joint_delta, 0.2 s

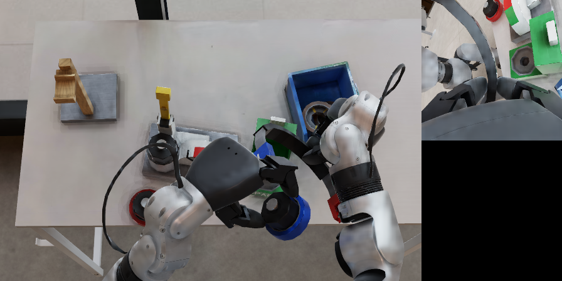R joints -61 -32 29 41 -41 53 75, 330 -161 129, -43 68 -59, 69 -18 -71, 9, tips -23 79 126, -23 96 123, -56 47 56. L joints -38 -2 -27 -29 48 28 -50, 224 -87 261, -26 -63 -73, 58 -71 41, 42, tips 12 52 126, 11 102 132, 44 34 51. Camera 39 1 1029, 34 -1 -94, -3 -100 0

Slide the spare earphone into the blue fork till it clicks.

R515503486476506520498491t500500500i500500500 L500496535526454463533482i500500500
